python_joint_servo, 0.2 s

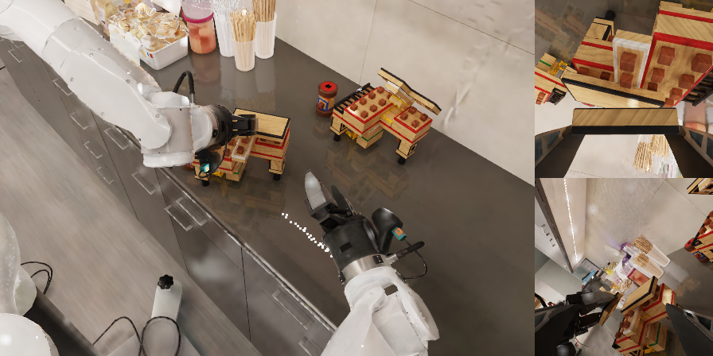R joints -14 -18 -2 -85 120 24 51, 506 -189 236, 43 90 3, 56 -24 -80, 75. L joints -35 -78 31 -105 10 44 -75, 511 50 201, 72 29 -63, -54 81 -25, 63. Camera 133 -458 807, 42 46 -78, 74 -67 0
right.servo_j([-0.243, -0.308, -0.039, -1.476, 2.097, 0.416, 0.889])
right.gripper.move(0.075)
left.servo_j([-0.618, -1.363, 0.547, -1.827, 0.179, 0.768, -1.308])
left.gripper.move(0.063)

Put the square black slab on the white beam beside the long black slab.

left.servo_j([-0.662, -1.507, 0.641, -1.794, 0.160, 0.756, -1.343])
left.gripper.move(0.022)
